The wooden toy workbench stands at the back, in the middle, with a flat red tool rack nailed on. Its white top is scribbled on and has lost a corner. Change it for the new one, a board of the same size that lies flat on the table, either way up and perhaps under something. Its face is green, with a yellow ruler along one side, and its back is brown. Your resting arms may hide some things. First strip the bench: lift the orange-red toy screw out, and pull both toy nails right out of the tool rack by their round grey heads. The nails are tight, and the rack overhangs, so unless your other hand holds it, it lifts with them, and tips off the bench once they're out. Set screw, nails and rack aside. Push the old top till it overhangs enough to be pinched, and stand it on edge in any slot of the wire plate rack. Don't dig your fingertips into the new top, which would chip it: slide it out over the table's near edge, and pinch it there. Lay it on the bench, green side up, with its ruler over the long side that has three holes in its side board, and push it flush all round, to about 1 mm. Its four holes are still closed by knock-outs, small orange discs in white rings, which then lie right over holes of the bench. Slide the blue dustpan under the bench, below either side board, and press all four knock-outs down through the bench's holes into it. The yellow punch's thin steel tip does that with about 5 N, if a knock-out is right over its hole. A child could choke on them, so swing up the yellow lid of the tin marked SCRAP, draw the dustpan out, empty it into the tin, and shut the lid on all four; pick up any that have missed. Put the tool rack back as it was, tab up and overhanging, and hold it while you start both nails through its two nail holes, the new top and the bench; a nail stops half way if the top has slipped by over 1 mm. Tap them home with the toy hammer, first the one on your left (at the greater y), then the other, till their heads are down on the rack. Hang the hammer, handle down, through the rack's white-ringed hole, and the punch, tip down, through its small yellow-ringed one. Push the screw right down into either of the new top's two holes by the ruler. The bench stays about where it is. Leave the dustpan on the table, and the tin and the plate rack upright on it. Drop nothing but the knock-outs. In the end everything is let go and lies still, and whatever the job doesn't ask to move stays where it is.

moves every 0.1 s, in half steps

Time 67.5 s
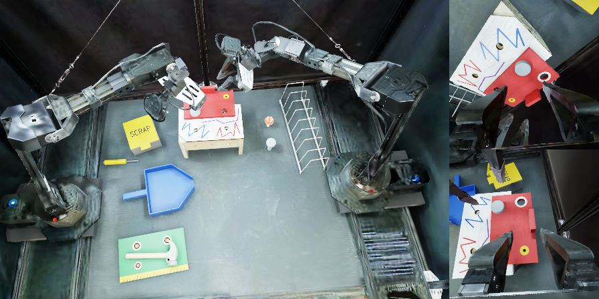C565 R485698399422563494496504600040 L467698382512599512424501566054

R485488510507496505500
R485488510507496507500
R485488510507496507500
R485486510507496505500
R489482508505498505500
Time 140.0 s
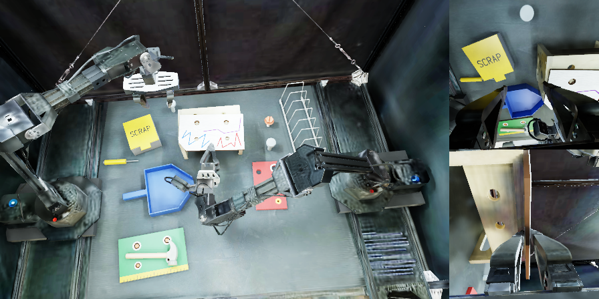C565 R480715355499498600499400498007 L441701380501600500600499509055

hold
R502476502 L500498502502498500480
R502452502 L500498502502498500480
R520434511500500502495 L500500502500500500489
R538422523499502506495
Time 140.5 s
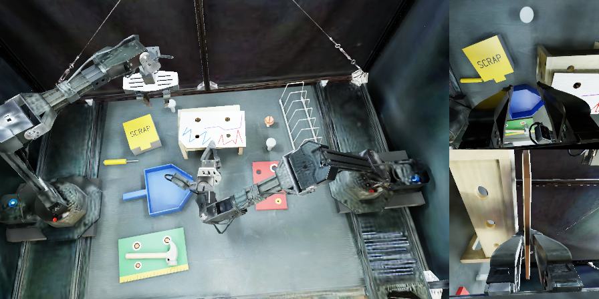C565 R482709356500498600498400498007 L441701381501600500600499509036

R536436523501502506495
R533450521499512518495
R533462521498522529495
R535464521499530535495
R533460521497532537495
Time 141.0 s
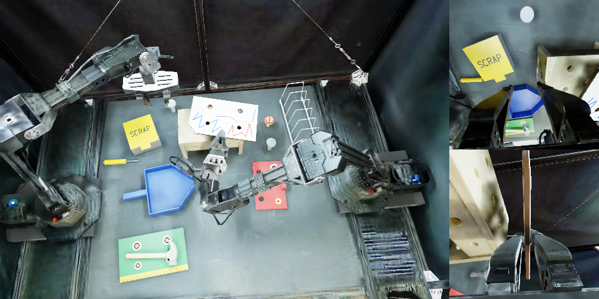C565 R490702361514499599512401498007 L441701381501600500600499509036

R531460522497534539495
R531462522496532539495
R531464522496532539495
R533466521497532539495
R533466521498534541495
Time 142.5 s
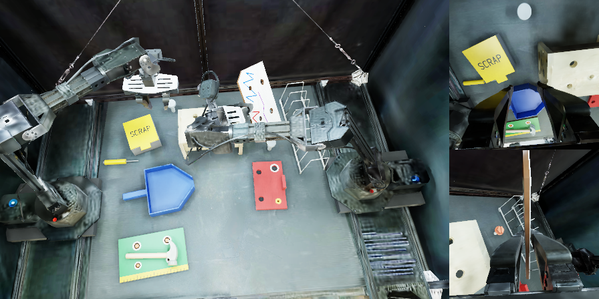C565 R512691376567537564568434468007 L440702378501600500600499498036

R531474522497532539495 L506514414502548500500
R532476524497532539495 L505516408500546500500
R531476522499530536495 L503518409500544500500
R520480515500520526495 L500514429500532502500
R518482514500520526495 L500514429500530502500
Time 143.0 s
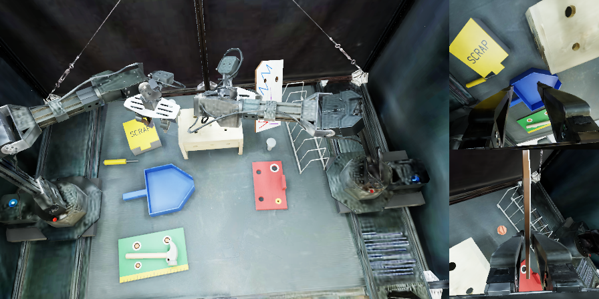C565 R518689380569553549572449453007 L442705363502600500595498470036

R522484515498524529495 L501518421500534500500
R518482516499518524495 L501516435502528500500
R521482519498520527495 L500518429502530500500
R523484519498524531495 L497522424500534502500
R520486513499520524495 L497518438500528502500
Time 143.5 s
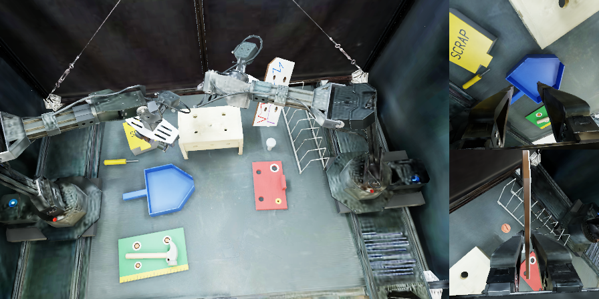C565 R523686384565567536571463440007 L442709348502600501586499449036

R523488517499520522495 L498518432500528502500
R522490515499520522495 L497520426500530500500
R522492513499518522495 L497520426500532500500
R525490517499520522495 L497524422500534502500
R525492517497522525495 L496526418500534502500
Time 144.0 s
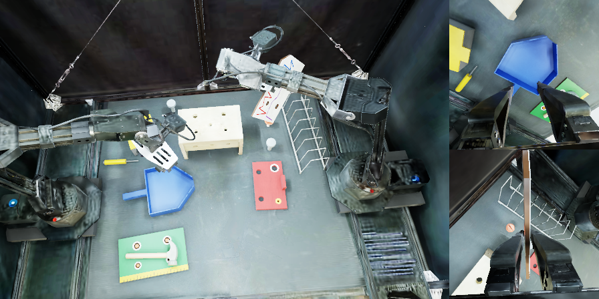C565 R527685387558577526566474430007 L443712335502600500574498432036

R524492515497520523495 L497526420500532502500
R525492517497520523495 L496524418502534500500
R524494515499522524495 L496526416502534502500
R522496515499520524495 L495526420502534502500
R525496517499520522495 L494526418500534502500
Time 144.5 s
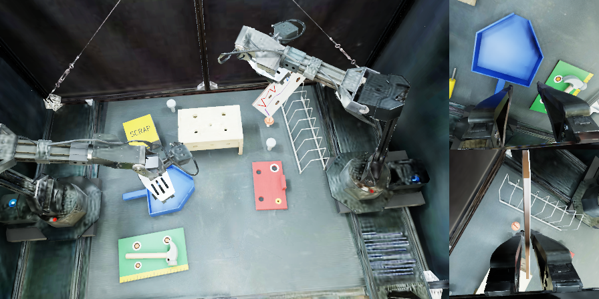C565 R532684391547587516557484419007 L444717318503600501556499417036

R523496517497522525495 L494528418500534502500
R522496515497522523495 L493530420501532504500
R523496517497522523495 L492534416501534504500
R523498517497520525495 L490536417501534504500
R523500517497520525495 L490534419503534504500
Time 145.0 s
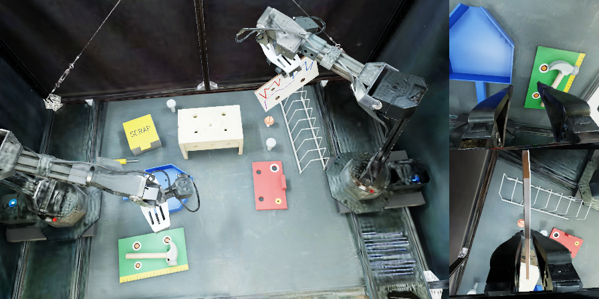C565 R537683396533594507544491411007 L445721301504600500535498406036

R523500517499520522495 L490534419503534504500
R523500517497522523495 L490536419503534504500
R520500515497520523495 L493532420503534504500
R521502517497520525495 L495530420503534504500
R523504519497522525495 L500526417500534502500
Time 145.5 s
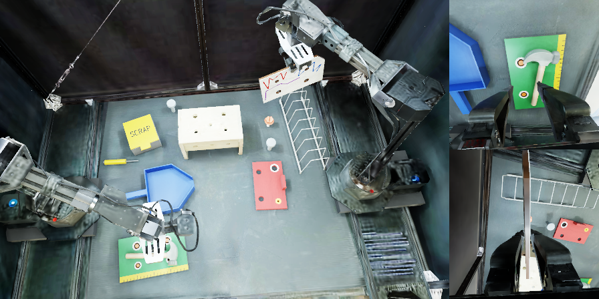C565 R542683399519598502531496405007 L444726286502600500515500401036

R521504517497522523495 L501526421500534500500
R528506526498524527495 L499516448500522500500
R537508533498526529495 L496508474500510500500
R528508526499518520495 L497504490
R523512523499508510495 L497504494
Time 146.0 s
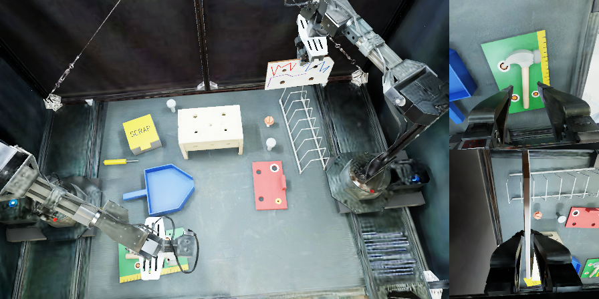C565 R550684406501600500512499401007 L444729277503600500502500400036

R517518518 L497504494
R519520519 L497502494
R521518519 L497502494
R514518516 L497502494
R510518513 L497502494
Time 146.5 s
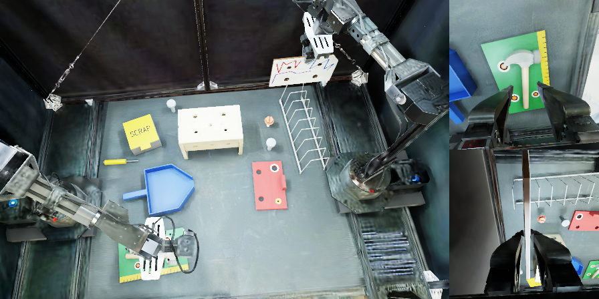C565 R554685410500600501512501401007 L444729277503600500502500400036

R508520511 L497502494
R505520509 L497502494
R505520509 L497502494
R505520509 L497502496
R505518509
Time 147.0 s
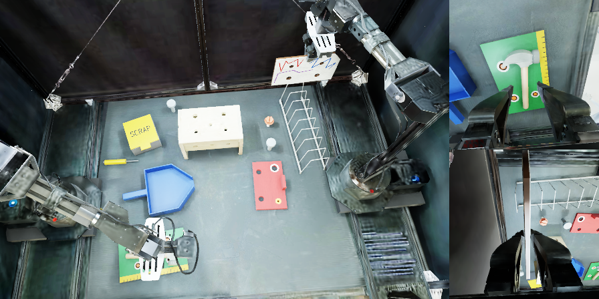C565 R556686412500600501512501401007 L444729276503600500501500400036

R503516506
R498514502
R496514501
R496514501
R496514501
R496514501
R496514501
R496512499
R496512499
R496512499
R496512499
R496512499
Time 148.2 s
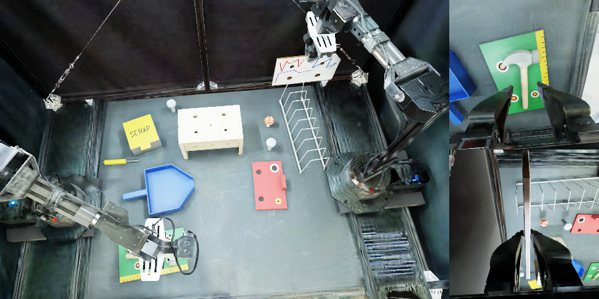C565 R556687412500600500512500401007 L444729276503600500501500400036

R496510501
R498506500
R498504500
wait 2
R499522504 L502526500
R497542507 L502552500
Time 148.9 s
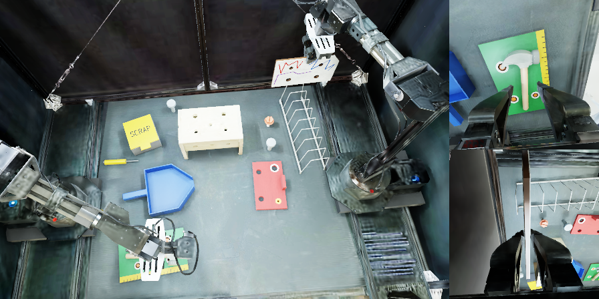C565 R556690413500600499513499401007 L444732276503600500501500400036

R499560506 L502564500
R501570504 L502562500
R502578502 L502550500
R500574502 L502538500
R500552502 L502524502
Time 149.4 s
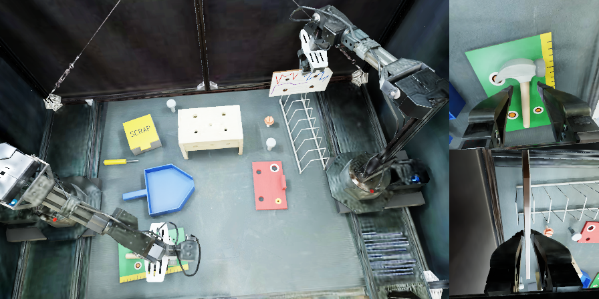C565 R556705413500600499513499401007 L444743276503600500501500400036

R502544500 L500512502
R502540500 L500504502
R500538500
R500524500
R500520500
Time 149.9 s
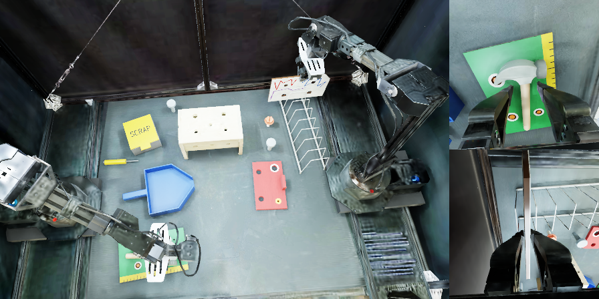C565 R556712413500600499513499401007 L444744276503600500500500400036

R500520500
R500520500
R500518500
R500512500
R500510498
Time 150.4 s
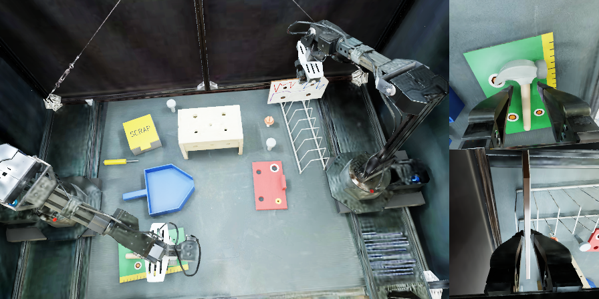C565 R556716414500600499512499401007 L444744276503600500500500400036

R502512498
R502516498
R500514500
R500508500
hold
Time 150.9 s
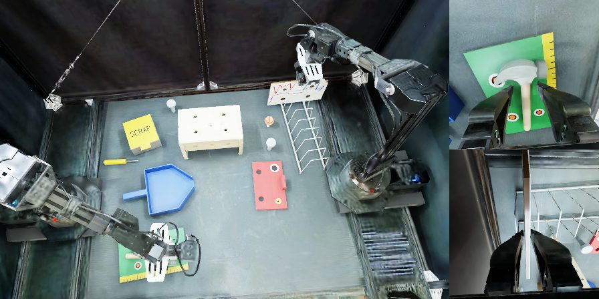C565 R556718413500600499512499401007 L444744276503600500501500400036

hold
hold
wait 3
R500500500500500500535 L500500500502502500464
R500500500500500500535 L500500500502500500464
R500500500500500500525 L500500500500500500479
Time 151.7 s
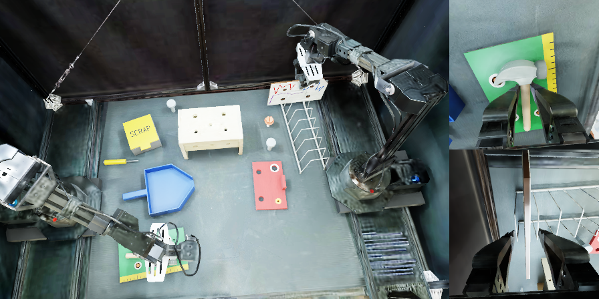C565 R556718413500600499512499401034 L444744276503600500501500400015

R500500500500500500506 L502500498500500500486
L502500498500502500486
L502500498500502500486
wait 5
R500472500 L502472498
R500442500 L502442498
R495422497502494502500 L501424496498508498490
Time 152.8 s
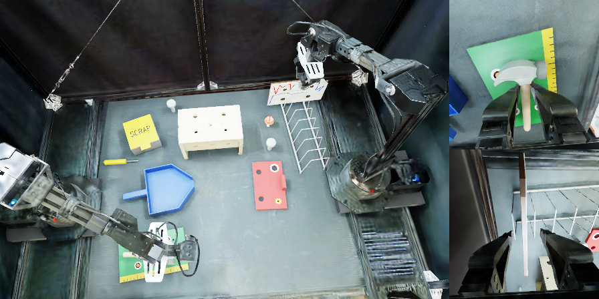C565 R557715412501600497513497401040 L443740276500600502499502400015

R493416493505490503500 L503418493497518494490
R481436468505476503500 L490428489497528494490
R474458445505466503500 L480438485497536496490
R467478426505460503500 L471450480497538496490
R468490418502460502500 L465460479497538496490
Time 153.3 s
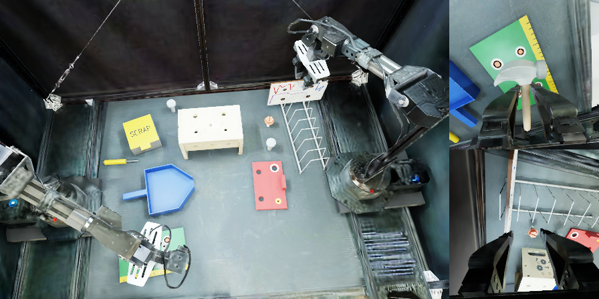C565 R553706403500600498533498406040 L439728274502600501473501404015

R477494437502470502500 L471472484497526496490
R477496439502472502500 L466480487498524498490
R476502431500470500500 L460484488498528500490
R474500433502470500500 L462484487498526500490
R474502429502468500500 L460486486498526498490
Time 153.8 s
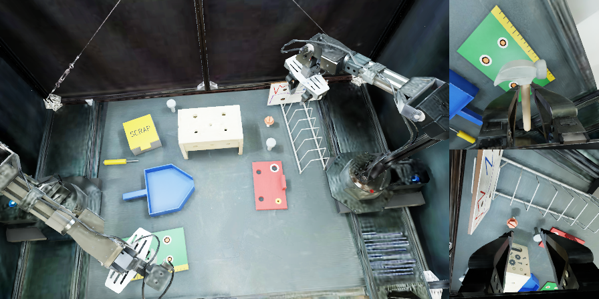C565 R549706388500600498554498416040 L431725270502600499452500412015

R475504427502468502500 L456490486500528498490
R476506429500470502500 L455492484500526500490
R473508427500468500500 L455492484498526500490
R475510423500468500500 L455496484498528500490
R475510425502468500500 L457496484498528500490
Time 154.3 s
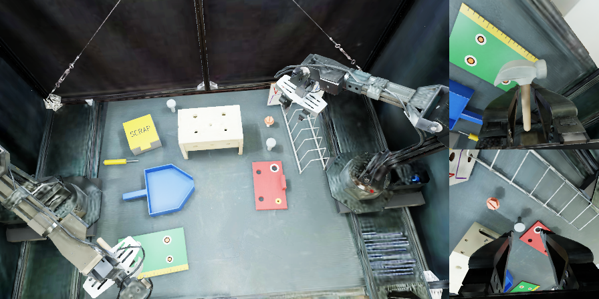C565 R544708373500600498572499430040 L422724266501600499433500425015

R475510425502468502500 L457498484498528498490
R475514423500466500500 L455500484498528498490
R475512425500468500500 L455502484500526500490
R475514423500468500500 L455504484500526500490
R474516421500468500500 L457506484498528500490
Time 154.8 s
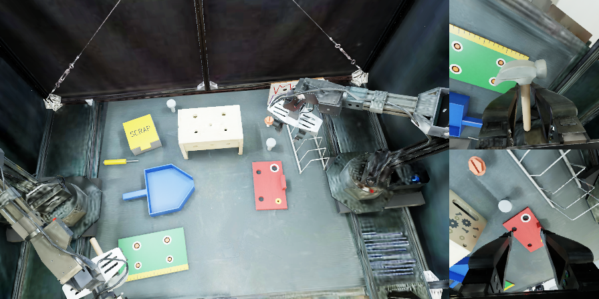C565 R538712357501600499587499450040 L412724262501600499418500443015

R475516425500470500500 L460508486498528500490
R477516425500470502500 L460510486498526500490
R477518423500468500500 L460512486498528500490
R477518425500470500500 L462512487500528500490
R477522425500470498500 L464516489500528500490
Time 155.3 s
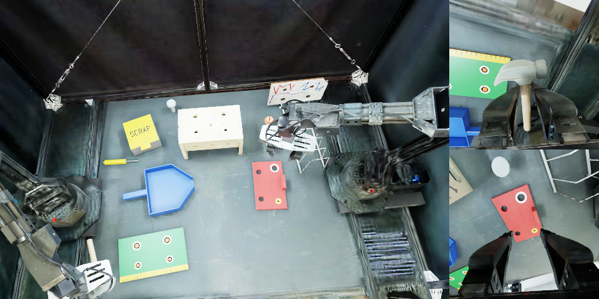C565 R533715341500600499596500473040 L404727259500600499407500463015

R477526425500468498500 L466520489498530500490
R478522430502470500500 L470522490498526500490
R478524428502468500500 L475526492498526500490
R477526426500466500500 L477534493500528500490
R477522437500470500500 L482534499502524502490
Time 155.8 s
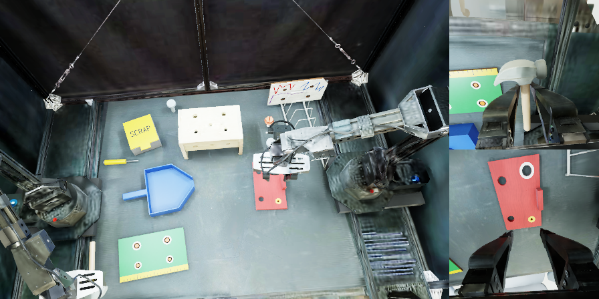C565 R530721326502600499600498496040 L398732256500600498401500486015

R475520441500470502500 L488538500500514502490
R474518445500470502500 L494540503500508502490
R474518449500472502500 L497540505
R479510465501480504500 L497528505
R485502480501490504500 L497528505
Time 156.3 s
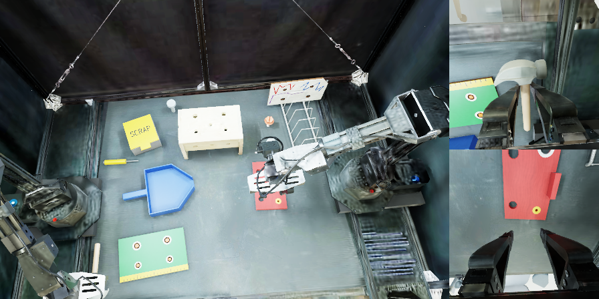C565 R527725317502600500599498514040 L397738256500600497400500492015

R488496490 L497530505
R489494494 L497530505
R489494494 L499526506
R489494494 L497522507
R489494494 L497520507
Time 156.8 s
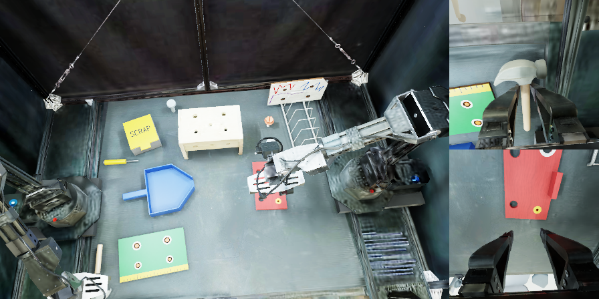C565 R527725317502600500599498515040 L397743256500600497400500492015

R491496493 L497518505
R491494493 L497518507
R491494493 L497516507
R491494493 L497512507
R491494493 L497508507
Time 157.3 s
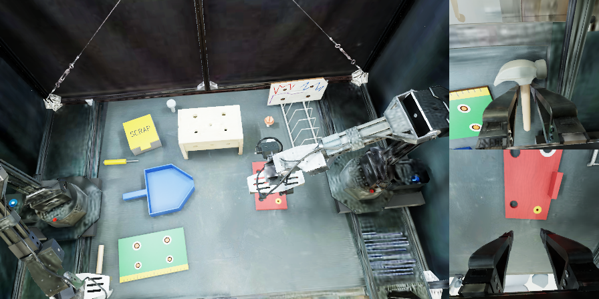C565 R526725317502600500599498515040 L397745256500600497400500492015

R491494493 L497506507
R491496495 L497504507
R495498497 L497504507
L497504507
L497504507
L497504507
L497504507
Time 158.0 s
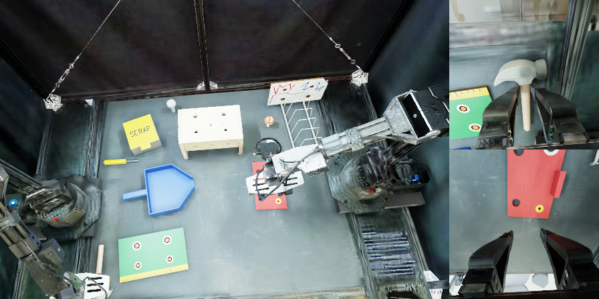C565 R526725316501600500599499516040 L397746256500600498400499492015

L497504507
L499504504
L499504504
L498502502500500500526
L498502502500500500526
L498502502500500500520
hold
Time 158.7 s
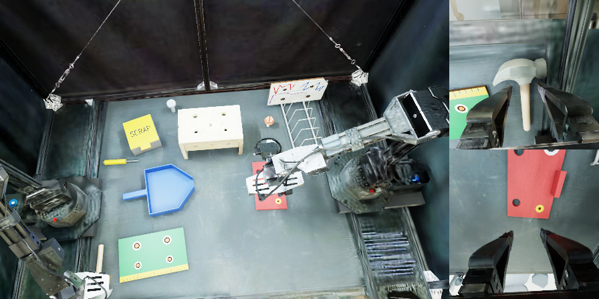C565 R526725316501600500599499516040 L397746257499600498400499492039

hold
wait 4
L502472500
L500442500
L504436499500492498500
L510446499498484498500
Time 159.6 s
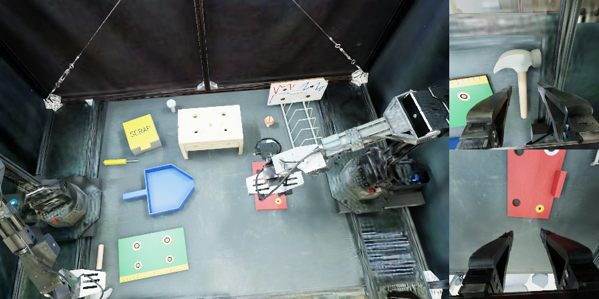C565 R525725316501600500599499516040 L396740259498600500401498490039

L512466502498474498500
L517478506496468499500
L519486507496464499500
L518488512498462498500
L514490516498462498500
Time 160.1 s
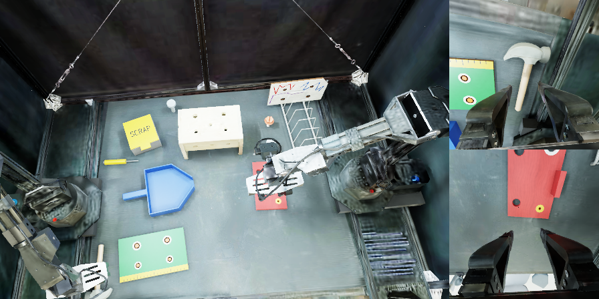C565 R525725316501600500599499516040 L398737261499600499406499467039

L513492518500462498500
L515492520500462500500
L513494520500460500500
L513494522500460500500
L513494522500458500500
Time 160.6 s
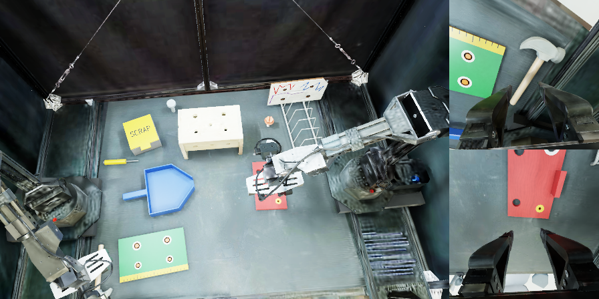C565 R525725316501600500599499516040 L400736264499600499419499441039

L513492522500458500500
L513494522500456500500
L511494523500456500500
L514494524500454500500
L514496524500454500500
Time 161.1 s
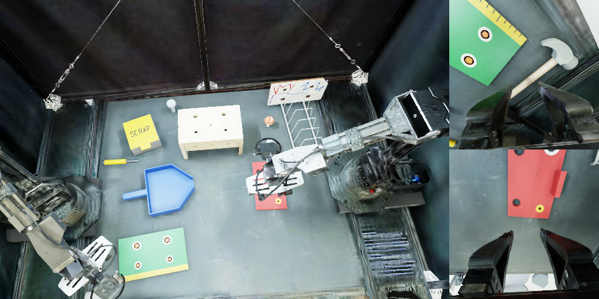C565 R525725316501600500599499516040 L401735268499600499440499420039

L511496523500454500500
L511498523502454500500
L511498521502454500500
L511500521502454500500
L513500520500456498500
